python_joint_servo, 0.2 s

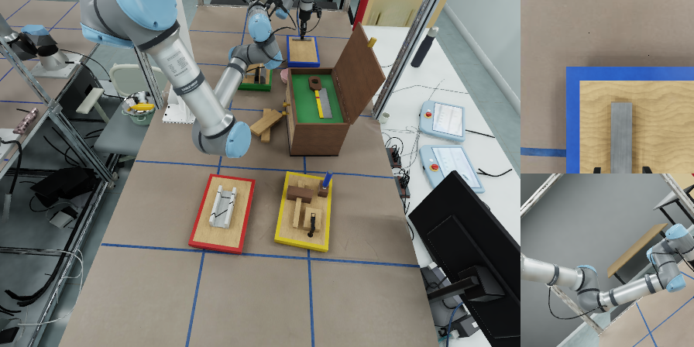R joints 36 -46 101 -11 123 67, 337 93 495, -11 98 -16, 73 -3 -69, 63. L joints -69 -107 -72 -112 -131 -30, 611 652 74, 0 1 -100, 2 -100 -1, 40. Camera 415 -1131 1006, -2 57 -82, 100 5 1
right.servo_j([0.622, -0.799, 1.763, -0.195, 2.153, 1.162])
right.gripper.move(0.063)
left.servo_j([-1.207, -1.859, -1.265, -1.948, -2.292, -0.525])
left.gripper.move(0.040)

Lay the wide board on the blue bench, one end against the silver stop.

right.gripper.move(0.062)
left.servo_j([-1.225, -1.853, -1.304, -1.902, -2.299, -0.504])
